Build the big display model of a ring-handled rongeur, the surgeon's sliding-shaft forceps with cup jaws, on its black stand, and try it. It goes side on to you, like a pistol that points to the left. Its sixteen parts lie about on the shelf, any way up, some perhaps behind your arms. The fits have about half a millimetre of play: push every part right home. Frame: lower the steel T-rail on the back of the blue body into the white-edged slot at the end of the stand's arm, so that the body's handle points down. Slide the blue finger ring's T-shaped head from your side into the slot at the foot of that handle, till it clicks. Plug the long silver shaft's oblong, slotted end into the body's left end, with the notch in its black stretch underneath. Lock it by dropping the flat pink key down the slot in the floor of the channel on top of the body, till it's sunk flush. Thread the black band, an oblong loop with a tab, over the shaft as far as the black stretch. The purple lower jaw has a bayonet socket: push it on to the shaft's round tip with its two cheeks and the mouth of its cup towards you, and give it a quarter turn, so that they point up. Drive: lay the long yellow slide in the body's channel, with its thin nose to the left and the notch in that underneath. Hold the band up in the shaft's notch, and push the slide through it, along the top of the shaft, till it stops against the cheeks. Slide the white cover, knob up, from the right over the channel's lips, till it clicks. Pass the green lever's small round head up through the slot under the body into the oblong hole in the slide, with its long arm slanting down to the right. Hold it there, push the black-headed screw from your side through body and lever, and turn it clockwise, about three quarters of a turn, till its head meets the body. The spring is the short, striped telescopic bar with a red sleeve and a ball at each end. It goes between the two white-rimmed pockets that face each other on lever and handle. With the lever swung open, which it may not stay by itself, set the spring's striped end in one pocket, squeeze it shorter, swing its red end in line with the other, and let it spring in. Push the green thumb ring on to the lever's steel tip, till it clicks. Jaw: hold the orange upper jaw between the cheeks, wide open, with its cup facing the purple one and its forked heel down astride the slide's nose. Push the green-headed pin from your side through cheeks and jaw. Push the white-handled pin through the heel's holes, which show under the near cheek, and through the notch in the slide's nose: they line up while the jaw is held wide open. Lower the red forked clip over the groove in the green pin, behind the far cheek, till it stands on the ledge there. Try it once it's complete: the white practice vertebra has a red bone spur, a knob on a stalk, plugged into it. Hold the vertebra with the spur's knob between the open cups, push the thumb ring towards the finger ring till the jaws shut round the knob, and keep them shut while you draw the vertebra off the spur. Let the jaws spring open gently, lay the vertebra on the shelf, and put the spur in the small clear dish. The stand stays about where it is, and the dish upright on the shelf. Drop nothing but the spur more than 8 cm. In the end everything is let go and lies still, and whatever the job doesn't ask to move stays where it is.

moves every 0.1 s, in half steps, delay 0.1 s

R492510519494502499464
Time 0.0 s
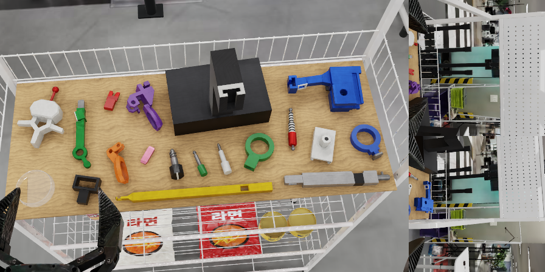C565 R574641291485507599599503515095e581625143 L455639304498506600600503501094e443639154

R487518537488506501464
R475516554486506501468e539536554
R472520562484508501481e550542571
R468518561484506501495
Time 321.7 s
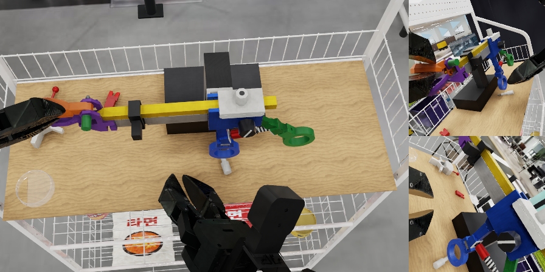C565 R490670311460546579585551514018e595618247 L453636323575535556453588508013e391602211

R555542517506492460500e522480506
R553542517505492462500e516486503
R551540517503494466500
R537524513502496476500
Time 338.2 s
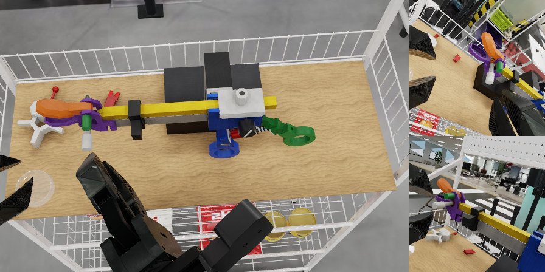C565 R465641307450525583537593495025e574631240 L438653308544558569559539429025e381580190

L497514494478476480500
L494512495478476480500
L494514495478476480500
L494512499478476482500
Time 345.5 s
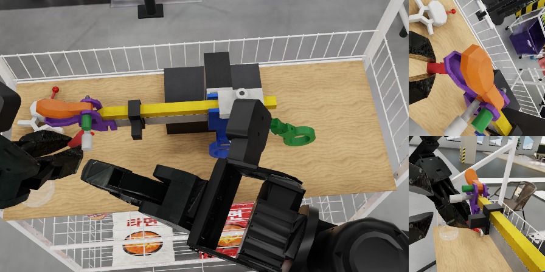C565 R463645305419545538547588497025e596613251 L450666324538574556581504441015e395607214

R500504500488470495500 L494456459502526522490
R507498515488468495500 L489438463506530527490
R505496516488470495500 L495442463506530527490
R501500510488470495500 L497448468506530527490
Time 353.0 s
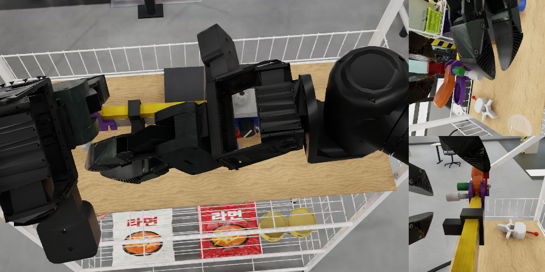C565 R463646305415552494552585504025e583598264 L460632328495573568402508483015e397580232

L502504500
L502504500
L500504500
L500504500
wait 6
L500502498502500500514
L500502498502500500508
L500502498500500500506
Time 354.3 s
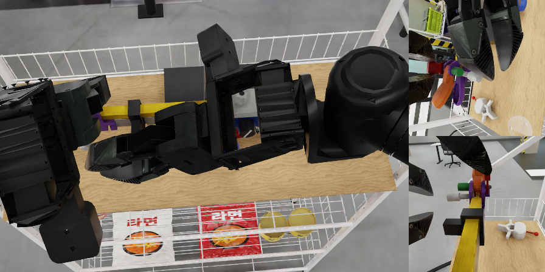C565 R463646305415552494552585504025e583598264 L460633328495573568402508483019e397581232

L500490504
L500488504
L500492504
L500496502
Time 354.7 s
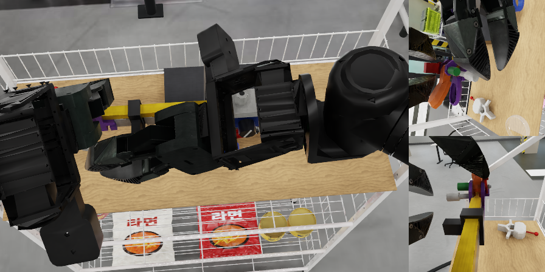C565 R463646305415552494552585504025e583598264 L460633328495573568402509483022e397581232

hold
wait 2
R508502501507500495493 L500492496
R514504501511502489493 L501486492
R526504502520504484494 L501482490
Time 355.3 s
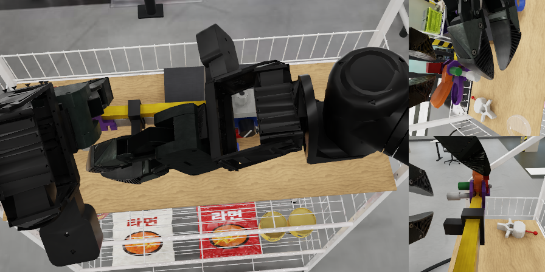C565 R463646305416554495554584505025e584597264 L460633328494573568402509483022e396581232

R530506503526502480500 L501484488
R532506499530502477500 L501484488
R534506499530502475500 L503484488
R534504497530502477500 L503482486
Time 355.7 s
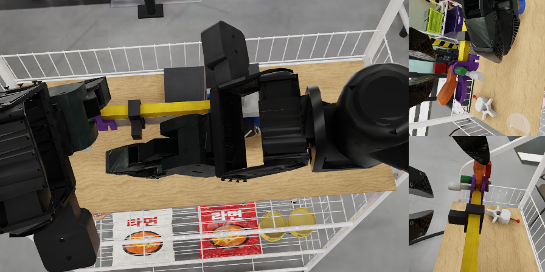C565 R469648306425566508566573517019e590595263 L460629326494573568402509483022e396580231

R534504499530502477500 L504482482498502500500
R534506497530502475500 L503496468488502501538
R534506499530502475500 L502510456480502502538
R534506499530504477500e513508493 L502520450478502504531
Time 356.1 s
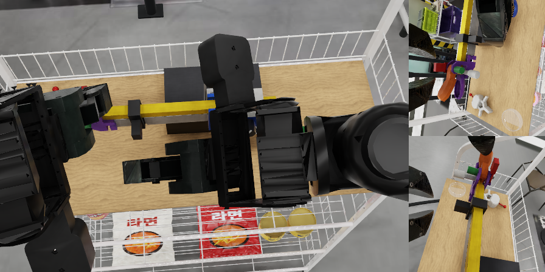C565 R477650307440576527580552531019e596594262 L461627320495577564402507483038e395578230

R536508499530504477500e509512493 L503522448476502504513
R529508494524502480500 L499536448479504506500
R526508496522502482500 L490548451487502509500
R524508498520502484500 L488558449489502509500
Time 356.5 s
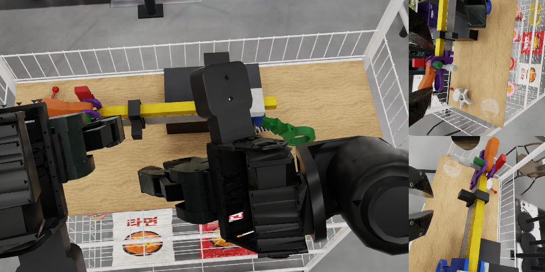C565 R484651308454577544587531538019e597594261 L460632311492585553401501483060e395578230

R524506498518502483500 L485564465501502512500
R524506500520502484500 L476570482515502515500
R522506500520502484500 L476578480517504514500
R510506495511500491500 L490552481507502507500
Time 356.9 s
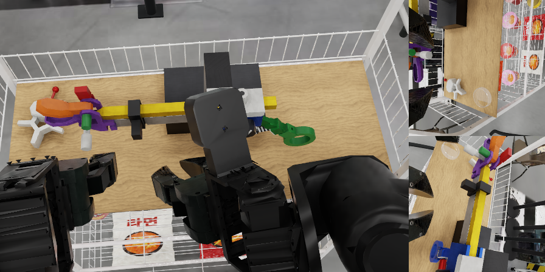C565 R490652308464575556591514539019e597595261 L455644306485580558402493484060e393582226

R510504497511500491500 L487550489507502507500e496532482
R520504502517502485500 L478556504515504511500
R520506498520502484500 L472578498515504511500
R510504495511500491500 L484554497509504507500
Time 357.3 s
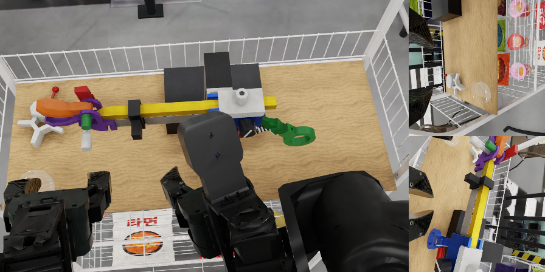C565 R493653309472571565592501539019e596595261 L451653306481572567402487485060e391588222

R512506495511500491500 L479550508502506504500
R520504502517502485500 L473544536504508502500
R520508496518502483500 L460556541504508504500
R512508495511500489500 L472542526502506504500
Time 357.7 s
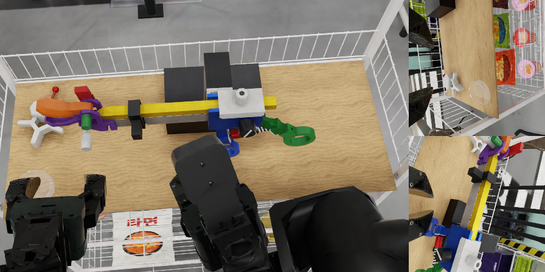C565 R496653309478566572592490538019e595596261 L448661310482568571402486489060e391591220

R516510497511500489500 L473534530496506502500
R524510502515502487500 L476532548494510499500
R528512498517502485500 L464530563496510500500
R518512498511500489500 L474520544498506500500
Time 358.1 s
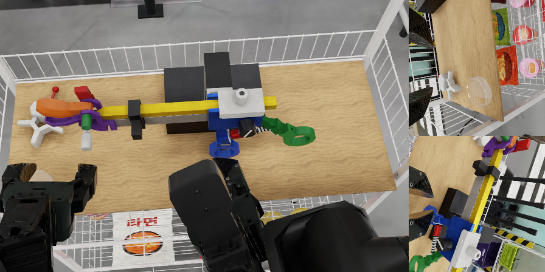C565 R501654310485558580591476534019e594597261 L443669319487569571401485497060e392591221

R522514500511500489500 L472522544496506500500
R534512507515502485500 L477528552494512497500
R541520508516502483500 L462530563496510500500
R532516507511502487500 L472522542498506500500e513510515
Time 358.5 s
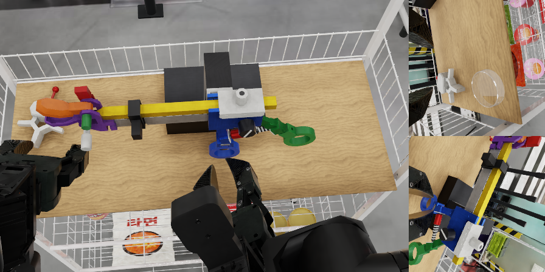C565 R506655311490550586588465531019e594598260 L439674330494571570401487504060e394591225

R539518509513504487500 L472524540496504502500
R549518516518504483500 L474532550492506499500
R559526515518504481500 L467534559492504499500
R565526520520504482500e526526476 L466528547494498503500
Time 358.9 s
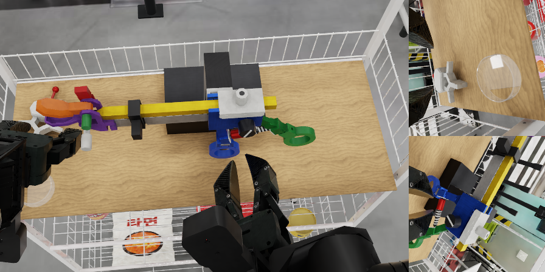C565 R513657314496540592585453524019e595600259 L434679339498573568401488510060e398592230

R570532520520504482500 L473526534494496503500
R568530522518504483500 L482524526494496503500
R565528520516504483500 L485514515496496504500
R557526517513504485500 L494508503
